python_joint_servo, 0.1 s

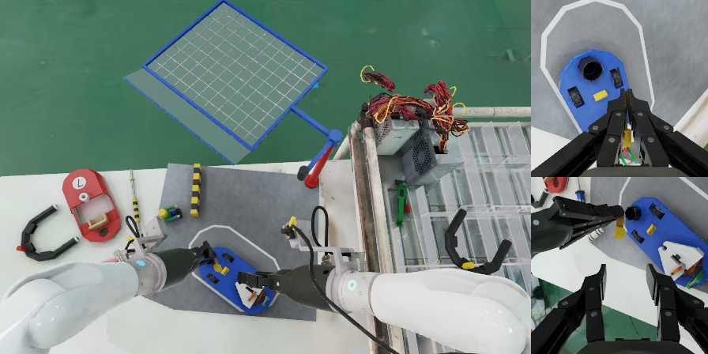R joints 112 -63 -90 61 -66 -61 115, 482 29 218, 10 60 -80, 7 -80 -59, 41. L joints -105 65 87 -57 87 55 -153, 535 125 114, 25 -33 -91, 60 -69 41, 2. Camera 447 23 918, 34 -3 -94, 3 -100 4
right.servo_j([1.951, -1.095, -1.571, 1.063, -1.160, -1.066, 2.001])
right.gripper.move(0.041)
left.servo_j([-1.827, 1.137, 1.511, -1.000, 1.517, 0.969, -2.666])
left.gripper.move(0.002)

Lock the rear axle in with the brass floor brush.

right.gripper.move(0.040)
left.servo_j([-1.856, 1.143, 1.525, -1.039, 1.517, 0.997, -2.879])
left.gripper.move(0.000)
